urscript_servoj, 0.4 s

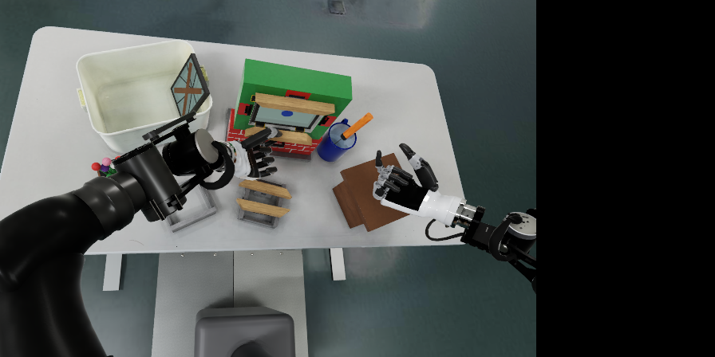R joints 57 -63 9 99 87 -8 -15, 448 -184 224, 95 26 19, 9 35 -93, 46, tips -66 115 177, -73 180 192, -67 123 143, -86 121 132, -107 126 124. L joints -75 20 1 -66 -62 23 25, 500 24 135, 67 -74 1, 2 0 -100, 18, tips 31 116 190, 33 172 200, 40 128 150, 61 130 141, 82 136 135. Camera 195 170 748, 31 -19 -93, 0 -98 20
servoj([0.9864, -1.0933, 0.1555, 1.7339, 1.5236, -0.1394, -0.2702]) # right
rq_move(123) # right
set_thumb([-0.066, 0.115, 0.177]) # right
set_index([-0.073, 0.180, 0.192]) # right
set_middle([-0.067, 0.123, 0.143]) # right
set_ring([-0.086, 0.121, 0.132]) # right
set_little([-0.107, 0.126, 0.124]) # right
servoj([-1.3124, 0.3428, 0.0193, -1.1432, -1.0867, 0.3991, 0.4348]) # left
rq_move(204) # left
set_thumb([0.031, 0.116, 0.190]) # left
set_index([0.033, 0.172, 0.200]) # left
set_middle([0.040, 0.128, 0.150]) # left
set_ring([0.061, 0.130, 0.141]) # left
set_little([0.082, 0.136, 0.135]) # left

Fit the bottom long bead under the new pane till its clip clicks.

rq_move(108) # right
set_thumb([-0.066, 0.116, 0.177]) # right
set_index([-0.073, 0.179, 0.192]) # right
servoj([-1.3216, 0.3110, 0.0240, -1.0722, -1.0784, 0.3827, 0.4722]) # left
rq_move(255) # left
